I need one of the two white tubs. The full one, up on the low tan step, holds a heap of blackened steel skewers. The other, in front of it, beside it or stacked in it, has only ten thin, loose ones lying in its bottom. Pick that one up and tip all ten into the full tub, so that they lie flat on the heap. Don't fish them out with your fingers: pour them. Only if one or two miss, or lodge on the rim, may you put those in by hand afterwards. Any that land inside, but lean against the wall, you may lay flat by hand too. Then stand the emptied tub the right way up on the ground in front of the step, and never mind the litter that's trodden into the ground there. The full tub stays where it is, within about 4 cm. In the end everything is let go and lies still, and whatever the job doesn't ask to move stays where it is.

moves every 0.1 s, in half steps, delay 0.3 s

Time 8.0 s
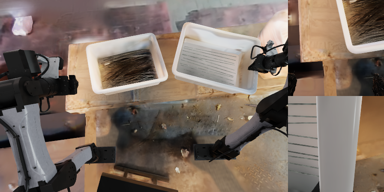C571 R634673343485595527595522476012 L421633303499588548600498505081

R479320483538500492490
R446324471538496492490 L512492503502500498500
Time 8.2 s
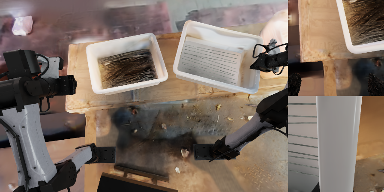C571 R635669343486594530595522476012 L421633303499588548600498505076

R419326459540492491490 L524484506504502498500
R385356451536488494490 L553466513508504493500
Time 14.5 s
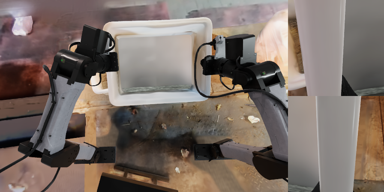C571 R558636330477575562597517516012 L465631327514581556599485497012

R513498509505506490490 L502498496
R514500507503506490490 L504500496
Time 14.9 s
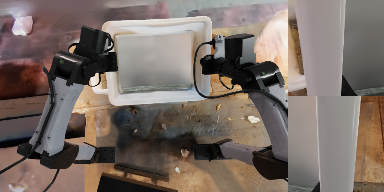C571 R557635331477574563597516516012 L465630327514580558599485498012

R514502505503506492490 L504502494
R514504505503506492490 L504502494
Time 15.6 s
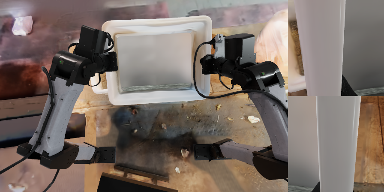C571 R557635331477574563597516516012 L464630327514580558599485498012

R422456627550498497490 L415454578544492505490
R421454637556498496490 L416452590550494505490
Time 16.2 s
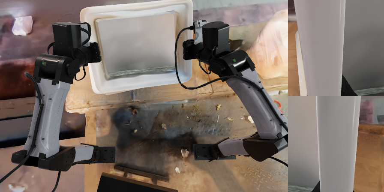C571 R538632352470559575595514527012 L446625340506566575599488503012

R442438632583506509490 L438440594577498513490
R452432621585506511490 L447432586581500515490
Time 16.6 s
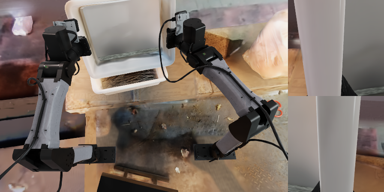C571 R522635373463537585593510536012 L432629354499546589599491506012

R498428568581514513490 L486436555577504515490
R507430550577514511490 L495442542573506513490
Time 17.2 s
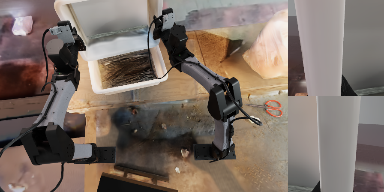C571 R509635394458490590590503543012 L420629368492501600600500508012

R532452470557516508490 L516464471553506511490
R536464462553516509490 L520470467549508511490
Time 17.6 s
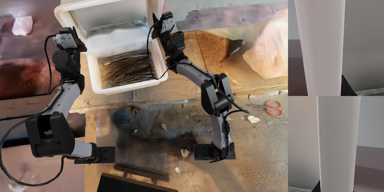C571 R509631394458467585590497543012 L420627366492477597600503509012

R531492490514516503490 L516486499512506503490
R528500496508516501490 L512494503506506504490
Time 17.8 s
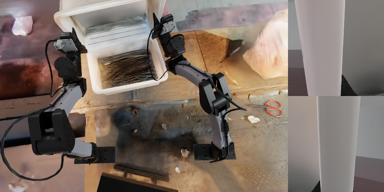C571 R509629391459458581590495543012 L421626363493467594600504509012

R526512502502514500490 L512506507502506502490
R524520506498514498490 L511510511
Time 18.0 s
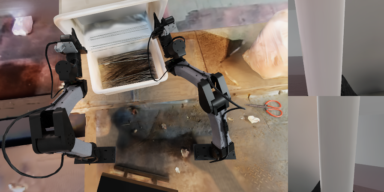C571 R510627390460454579590494542012 L421624363494464593600504509012

R521522509496514498490 L509514511
R517518511496512498490 L507510510
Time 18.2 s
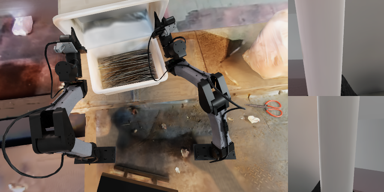C571 R510625389461451578591493542012 L421623362494461592600505508012

R515508511498510498490 L506500504
R515504509498510498490 L504496502
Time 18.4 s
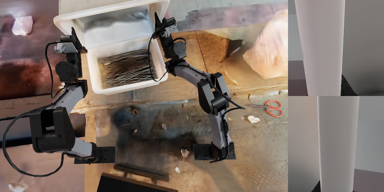C571 R511626389462450578591493541012 L422623362495461592600505507012

R513504509498510498490 L504496502
R513504509498510498490 L504496502
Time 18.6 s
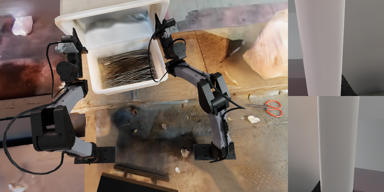C571 R511627389462451579591493540012 L422625363496462593600505507012

R513504509498508498490 L504496502
R513504509498508498490 L504496502
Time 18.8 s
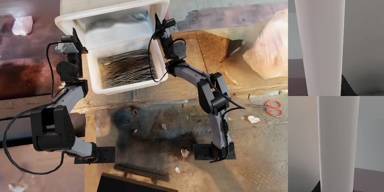C571 R511627389463451579592493539012 L422625363496462593600504506012

R513504509498508498490 L504494502
R511504509498508498490 L502494502
R510504507498508498490 L502494500
R509506507498506498490 L502496500
R509506507498506498490 L500496500
R507506508 L500496498
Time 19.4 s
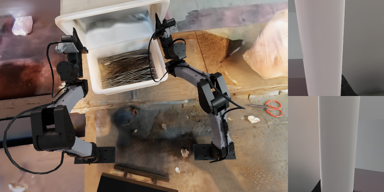C571 R512627389463451579592493539012 L422625363496462593600504506012

R504506506 L500496498
R504506506 L500496498
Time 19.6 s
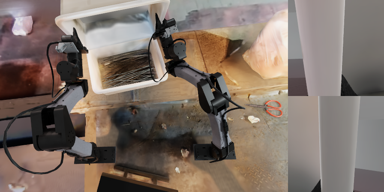C571 R512627389463451579592493539012 L422625363496462593600504506012

R502506506 L500496498
R500506504 L500496498
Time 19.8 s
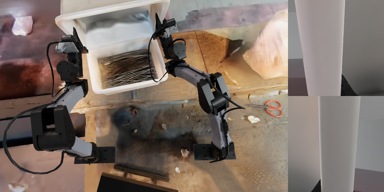C571 R512627389464451579592493538012 L422625364496463593600504506012

R500504504 L500496498
R500504504 L500496498
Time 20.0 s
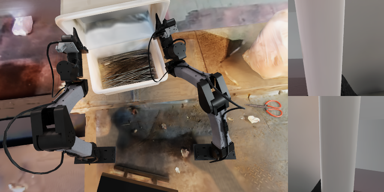C571 R512627389464451579592493538012 L422625364496463593600504506012

R500504504 L500496498
R500504504 L500496498
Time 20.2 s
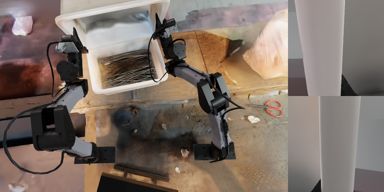C571 R512627389465451579593493537012 L422625364496463593600504506012

R500504504 L500496498
R500504502 L500496498
R500504504 L500496498
R500504502 L500496498
R500504502 L500496498
R510500471484502495490 L510492471488500499490
R520496439471502492490 L518486443474502496490
R535490391453504487490 L532482402455502491490
R541464361447502483490 L538466369449502487490
R546468349439502482490 L543476359443502484490
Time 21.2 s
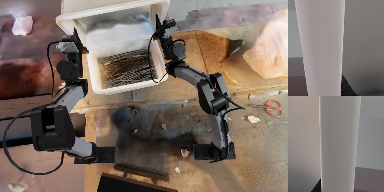C571 R513629387465454582593495537013 L423626363497467594600505505012

R547502353431502480490 L543508363433502484490
R549552361417502481490 L546550375419502485490
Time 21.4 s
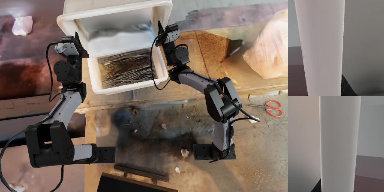C571 R517626375466467588594498535013 L427622353498481598600503503012

R551588362407504482490 L548576379409504486490
R551608356403502484490 L548592373405502488490
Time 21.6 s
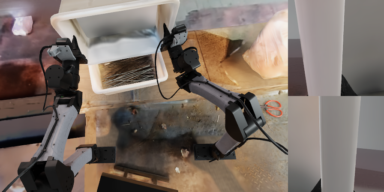C571 R520619364466474590594497535013 L430616343498486599600500502012

R554618348401504484490 L547600361403502490490
R554626342401502486490 L546608351403502492490
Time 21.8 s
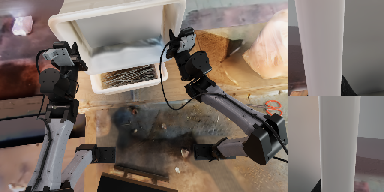C571 R525616353467488594594498533013 L434614334500501600600496500012

R552628338403502488490 L544614345405502492490
R547632335403502488490 L542622341405500494490
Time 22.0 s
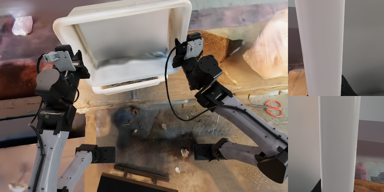C571 R530618342469507595595501531013 L439616325503519598600492498012

R547640331403502488490 L539628337405500494490
R545646331403502490490 L537636335406500496490
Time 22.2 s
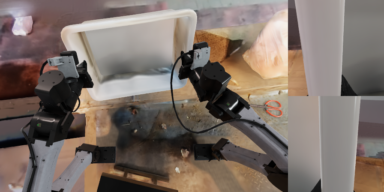C571 R536622330472525593596504528013 L444619316506537593599489498012

R543652329403502490490 L536640337406502496490
R541656327403504490490 L534646337406502498490
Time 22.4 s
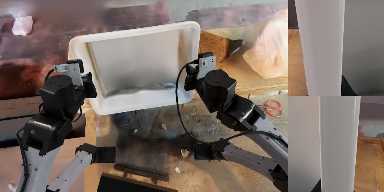C571 R540627318474542587596506526013 L448624306508553584599486499012

R541656325403504492490 L534644337408504498490
R543664327405506492490 L534654341410504498490
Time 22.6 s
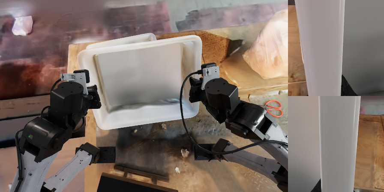C571 R544634307476558578597508524013 L452631296510567574599484501012

R543678327405506492490 L532668346410506498490
R534690339407506492490 L525682358412506500490
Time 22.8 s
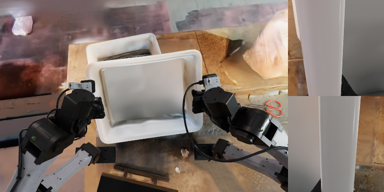C571 R548641296478570568597510521013 L455638286512578562598482503012

R528690352413506494490 L520684370418506499490
R524692374424508495490 L515686393428506501490
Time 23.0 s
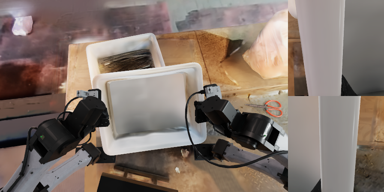C571 R551650287480580556598511519013 L458647278514586549598481505012

R521688392433508494490 L512680413440506500490
R515670417446508496490 L508660435454506501490
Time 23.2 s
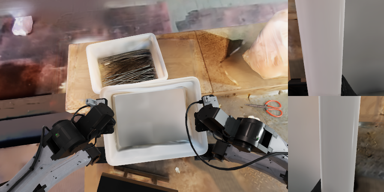C571 R554663277482589542598513516013 L461660270516593533598481507012

R512650433456506499490 L503642450462506500490
R506626445464506500490 L499616460470504502490
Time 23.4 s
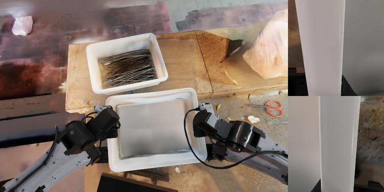C571 R556677270483594530598514513013 L463674265517596520598481508012

R507610451468506500490 L498602468474504502490
R503590458474504500490 L496584470478504501490
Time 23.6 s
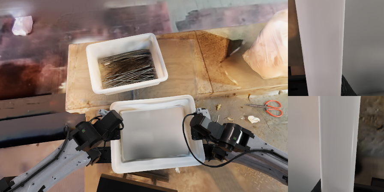C571 R557691267484596523598514511013 L464688262518598512598481509012

R502580462476504500490 L494574472482504501490
R504572462476504502490 L494564470482502501490
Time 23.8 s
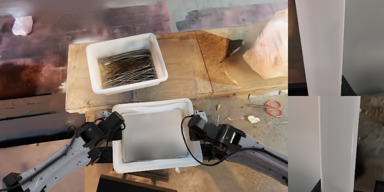C571 R557697266484597520599514510013 L464694262518598510598481509012

R504566462476504502490 L492558468482502503490
R504550462476504502490 L492542468482502503490
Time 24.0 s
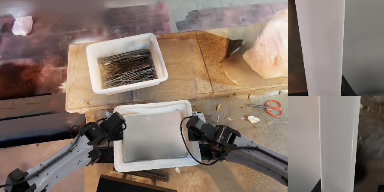C571 R558702266484597520599514509013 L464700262518598509598481509013

R503534460476504502490 L492528468482502501490
R503524460478504501540 L490518467482502503540
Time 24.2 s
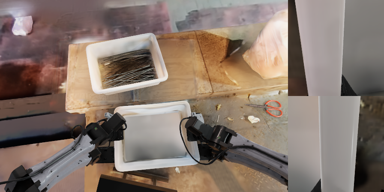C571 R558707266484597519599514509013 L464704262518598509598481509013

R501520460478504501540 L488516465482502503540
R503522454474506502539 L486516469482500505539
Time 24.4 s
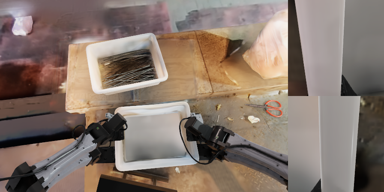C571 R558709266485597519599514509013 L464706262517598508598482509013

R508526439464512502512 L476518475485492509512
R514498443472512504520 L467492484497490512520
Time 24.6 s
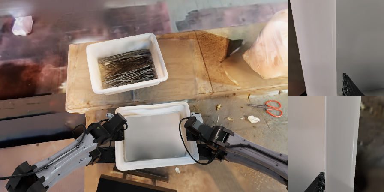C571 R557709268485596523598513512035 L466706261520598506598480506036

R517470449482514505515 L461462490509490511515
R526430466492514507509 L450420507521490511508
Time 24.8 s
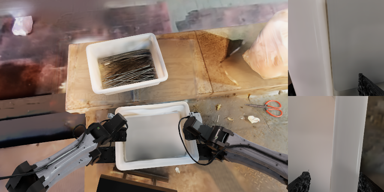C571 R557709269485596525598512514058 L467706260521598503598478503058

R533396486500516506500 L443388524527488510500
R542388499498516504500 L434380534525488514500
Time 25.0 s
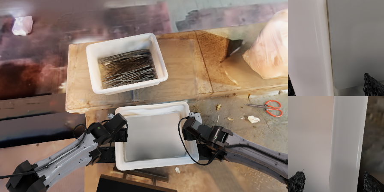C571 R558708268486596524598511515070 L466706259522598503598478503071

R554400500492514499500 L424392533517490519500
R554430492484508495500 L423422521507494522500
